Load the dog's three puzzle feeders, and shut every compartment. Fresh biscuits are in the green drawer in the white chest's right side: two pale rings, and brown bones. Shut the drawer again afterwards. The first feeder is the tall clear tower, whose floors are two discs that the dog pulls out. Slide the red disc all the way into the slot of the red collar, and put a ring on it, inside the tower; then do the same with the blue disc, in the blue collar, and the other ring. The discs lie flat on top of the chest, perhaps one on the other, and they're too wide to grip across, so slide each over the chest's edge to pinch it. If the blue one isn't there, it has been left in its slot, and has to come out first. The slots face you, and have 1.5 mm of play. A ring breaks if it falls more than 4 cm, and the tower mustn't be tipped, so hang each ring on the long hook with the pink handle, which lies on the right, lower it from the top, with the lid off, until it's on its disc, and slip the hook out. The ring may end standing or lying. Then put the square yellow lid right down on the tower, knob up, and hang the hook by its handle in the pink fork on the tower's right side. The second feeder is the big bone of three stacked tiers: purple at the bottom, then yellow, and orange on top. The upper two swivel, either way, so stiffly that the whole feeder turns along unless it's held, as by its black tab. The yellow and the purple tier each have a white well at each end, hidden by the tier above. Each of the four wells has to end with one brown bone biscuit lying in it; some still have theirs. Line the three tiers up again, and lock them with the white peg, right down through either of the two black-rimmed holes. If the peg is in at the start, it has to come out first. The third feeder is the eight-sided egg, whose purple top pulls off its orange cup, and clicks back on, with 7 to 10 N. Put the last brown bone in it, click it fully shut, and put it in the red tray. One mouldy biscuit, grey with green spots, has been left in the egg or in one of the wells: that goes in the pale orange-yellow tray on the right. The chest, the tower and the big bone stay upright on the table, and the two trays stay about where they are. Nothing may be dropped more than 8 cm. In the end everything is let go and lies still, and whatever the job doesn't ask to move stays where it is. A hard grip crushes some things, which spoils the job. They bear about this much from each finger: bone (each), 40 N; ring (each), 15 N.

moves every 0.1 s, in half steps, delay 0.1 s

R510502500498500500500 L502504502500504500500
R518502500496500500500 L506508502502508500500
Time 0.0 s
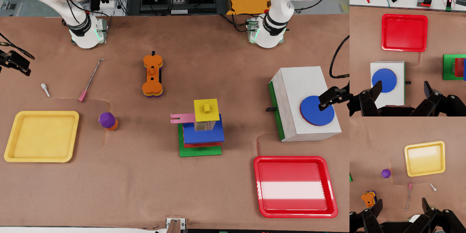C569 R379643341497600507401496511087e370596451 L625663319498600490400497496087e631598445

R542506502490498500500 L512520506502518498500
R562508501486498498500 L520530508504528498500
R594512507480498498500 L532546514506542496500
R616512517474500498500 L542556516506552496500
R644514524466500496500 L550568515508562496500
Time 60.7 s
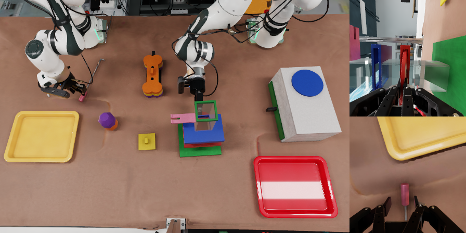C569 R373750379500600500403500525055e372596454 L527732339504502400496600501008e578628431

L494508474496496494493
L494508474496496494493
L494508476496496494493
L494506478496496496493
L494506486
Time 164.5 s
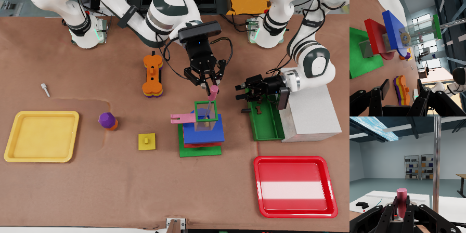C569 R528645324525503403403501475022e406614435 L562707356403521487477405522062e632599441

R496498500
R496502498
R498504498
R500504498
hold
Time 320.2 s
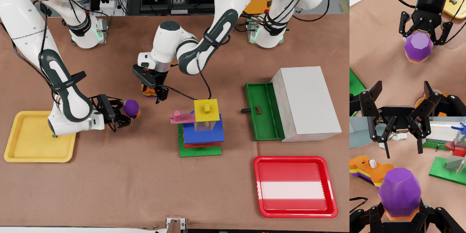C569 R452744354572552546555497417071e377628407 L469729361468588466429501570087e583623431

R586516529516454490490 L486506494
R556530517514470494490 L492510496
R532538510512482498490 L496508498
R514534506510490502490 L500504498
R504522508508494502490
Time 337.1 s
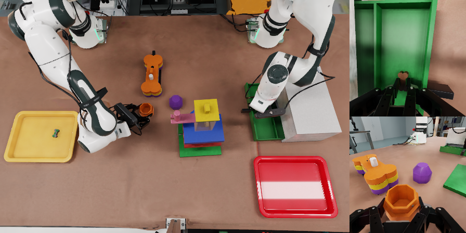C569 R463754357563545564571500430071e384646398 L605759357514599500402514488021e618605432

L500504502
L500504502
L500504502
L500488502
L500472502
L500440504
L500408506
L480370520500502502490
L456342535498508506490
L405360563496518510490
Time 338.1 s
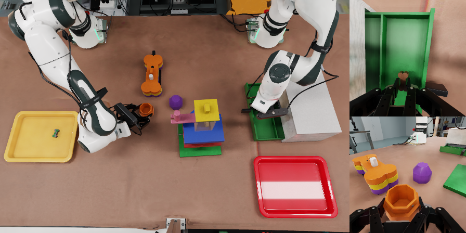C569 R463754357563545564571500430071e384646398 L602746355514599499402514489021e620602438

L361392590494526516490
L333430612494532518490
L325458624494534520490
L327468618492532520490
L331470610490530520490
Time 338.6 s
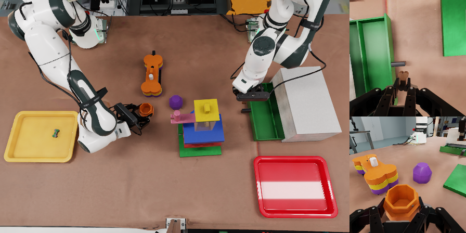C569 R463754357563545564571500430071e384646398 L570736368504600491401505510021e620598450

L333468596488530518490
L333464586486530518490
L329464564486530518490
L326466544484530516490
L322470512482530514490
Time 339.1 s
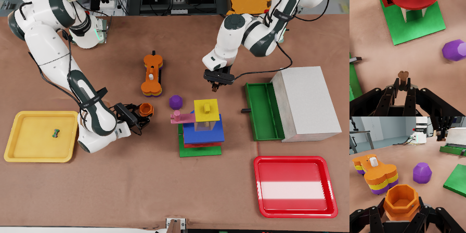C569 R463754357563545564571500430071e384646398 L541732380491598484404496529021e615598452

L316478488482532512490
L312486462482532510490
L311490446482530510490
L311492432482530510490
L311490428480528510490
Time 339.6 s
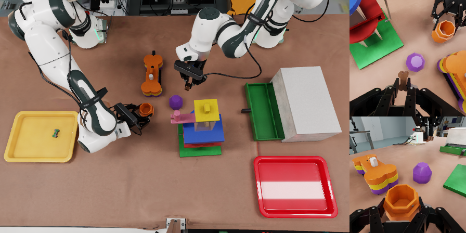C569 R463754357563545564571500430071e384646398 L505728373478594474414494550021e602606443

L309488426478530508490
L309484424478532508490
L313484426476532506490
L317486424476530506490
L353516440480524504490
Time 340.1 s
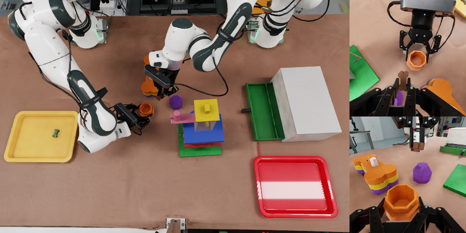C569 R463754358563545564571500430071e384646398 L473728360467589467425496566021e587620432

L385544453484518502490
L428564471490510500490
L454570483492506500490
L470540490494504500490
L478508496494504500490
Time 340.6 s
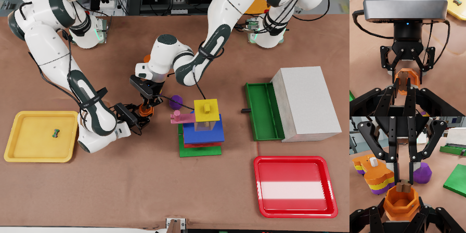C569 R463754357563545564571500430071e384646398 L463743355466588466428499570021e578633427

L482480500
L486466502
L488466504
L492470506
L496476506
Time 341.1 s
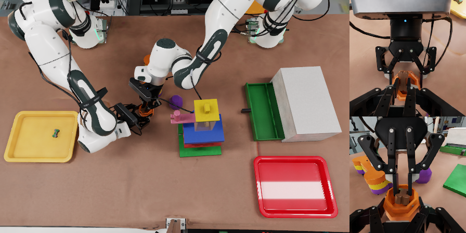C569 R463754357563545564571500430071e384646398 L461742354464587465429499571021e576635427

L502482506
L506488504
L510494502
L512500502
L510502504
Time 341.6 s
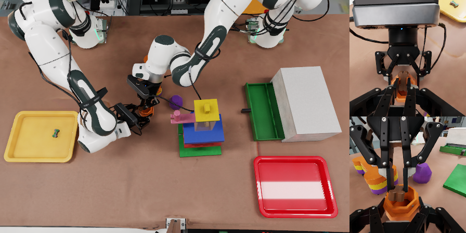C569 R463754357563545564571500430071e384646398 L460739354465586464429500571021e576634428

L508504506
L506504506
L504502506
L502500504
hold
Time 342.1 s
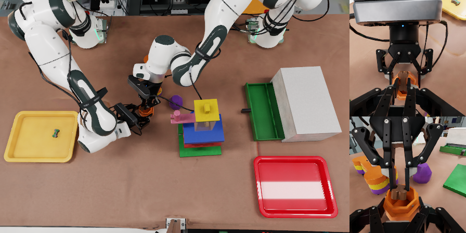C569 R463754357563545564571500430071e384646398 L461740355465587464429501571021e576634428

hold
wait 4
L500506502
L504510504
L504516506
L504518506
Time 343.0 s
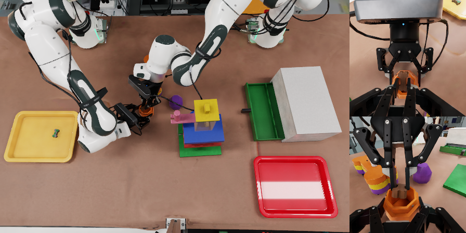C569 R463754357563545564571500430071e384646398 L462741355466587465429501570021e576634428

L500520502
L498524500
L496526496
L492530496
L490532496
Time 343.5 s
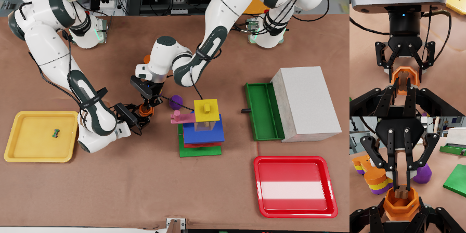C569 R463754357563545564571500430071e384646398 L464743356466587465429501570021e576634428

L488538496
L488538496
L490536496
R502498498498502500490 L492534494
R502498498494502500490 L494532492
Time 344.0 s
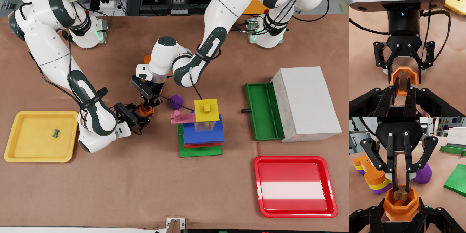C569 R463754358562545564571500430071e384646398 L463745357465587465429500570021e576634428

L494530492500500502514
L494528492500500500505
L494526492500500500505
L496528498
L496524498
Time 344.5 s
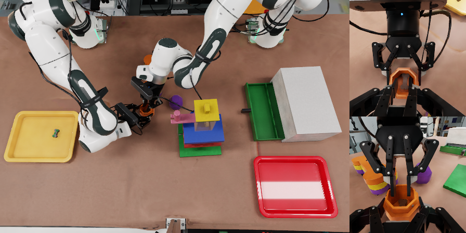C569 R464754358562546563571500430071e384645399 L463746356464586464429500571025e575635427

L498520500
L498520500
L498520498
L500520498
L500520498
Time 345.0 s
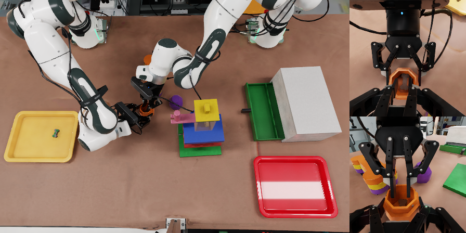C569 R464754358562547562571499430071e384644399 L462746356464586464429500571025e575636428

L500520498
L500520498
L500520498
R500500498500500498516 L502520498
R500500498502500498516 L502520498
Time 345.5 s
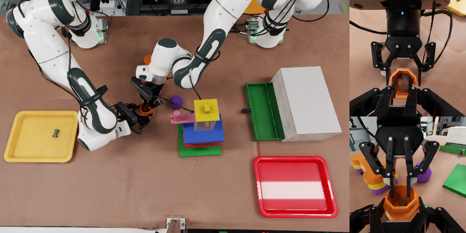C569 R464754358563547562571498429071e384644399 L462746356464586464429500571025e575636428

R500500498502500498516 L502520498
R500500500502500500513 L502520498
R506500504 L502520498
R510502506 L500520500
R512502506 L500520500
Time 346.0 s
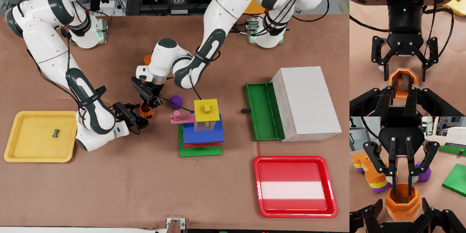C569 R462753357563547562571498429087e384644399 L462746356464586464429500571025e575636427

R510504504 L500520500
R510504502 L500520500
R506506500 L500520500
R504506498 L500520500
R502506498 L500506500
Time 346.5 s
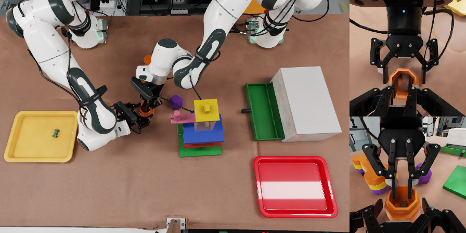C569 R464753358563546562571498430087e384644399 L462746356464586464429500571025e575636428

R502506496 L500490500
R502506496 L500464500
R502504496 L500438500
R502504496 L512410506
R502502494 L524386514
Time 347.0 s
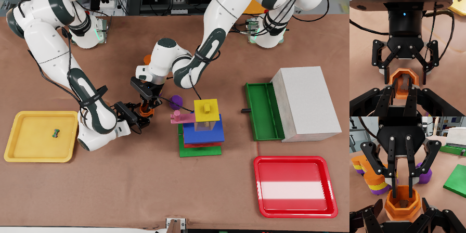C569 R464754358563546562571499429087e384644399 L462743356465586464429500570026e576633428

R492494488 L568402537
R482488480 L615432561504502498500
R470480474 L655468584506502496500
R460476472 L677486596506502496500
R454474473 L685492600
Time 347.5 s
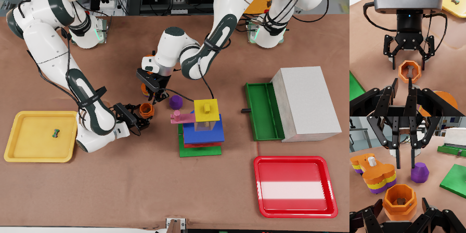C569 R462752354564546561570498428087e383644399 L477736362466587465429501570026e584621433

R450476473 L683490600
R450476475 L659498586504502500540
R450478477500494502500 L631506574504502500540
R460486486500494504500 L575520543502502502540
R470496496500494504500 L526530516500500502540
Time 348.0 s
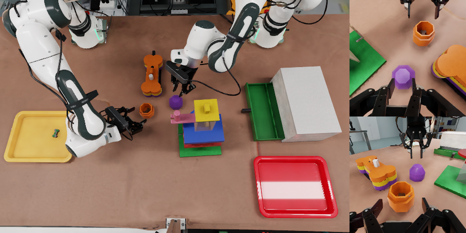C569 R456746348566545560569497427087e381645398 L506743375468589467429500570059e594610439

R478504504500494504500 L496518502498500502535
R482506508500492504500 L482504498498502504522
R482506508500492504500 L476494496498504504509
R482504508500492504500 L476486492496504504500
R486502504500494504500 L478482488496502504500
